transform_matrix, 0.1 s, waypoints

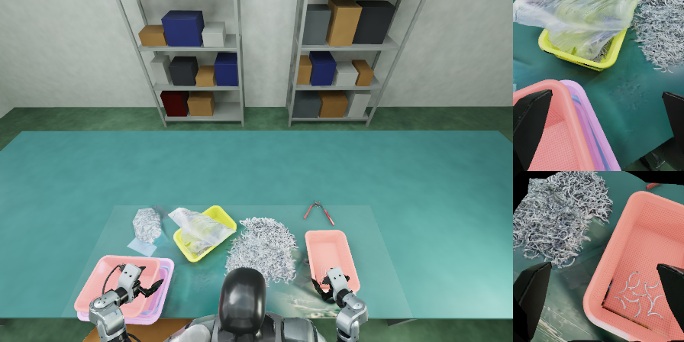R 195 -264 186, 74 36 -57, 45 -90 1, 82. L 150 350 255, 71 -38 -59, -46 -89 2, 82. Camera -75 -26 1082, 66 3 -75, 4 -100 0
right matrix: 0.508 0.445 0.737 0.195 0.265 -0.895 0.358 -0.264 0.819 0.013 -0.573 0.186; gripper: 0.082
left matrix: 0.534 -0.457 0.711 0.150 -0.254 -0.889 -0.381 0.350 0.806 0.023 -0.591 0.255; gripper: 0.082

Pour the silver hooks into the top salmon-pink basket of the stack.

right matrix: 0.478 0.462 0.747 0.214 0.301 -0.885 0.355 -0.255 0.825 0.055 -0.562 0.184
